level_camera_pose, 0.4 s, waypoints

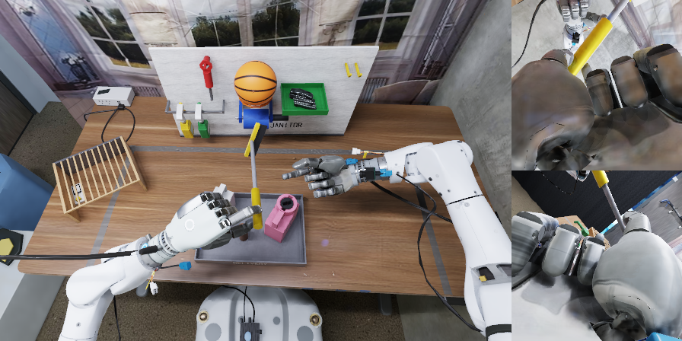R 82 572 343, -86 -37 -35, 39 -92 1, 38, tips -59 -135 236, -57 -185 238, -27 -138 139, -6 -140 136, 14 -147 129. L -2 535 220, 78 41 48, 24 -90 36, 16, tips -57 143 235, -58 170 236, -27 136 142, -7 138 139, 12 145 130. Camera 853, -1 85 52, 100 1 0
R520643336414463465539408501038t500500500i500500500m500500500r500500500l500500500 L500634305578541548524410536016t500500500i500500500m500500500r500500500l500500500

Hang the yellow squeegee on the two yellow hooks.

R505647336436425484573434517032t501498499i501503499 L499634305577541549524410537000
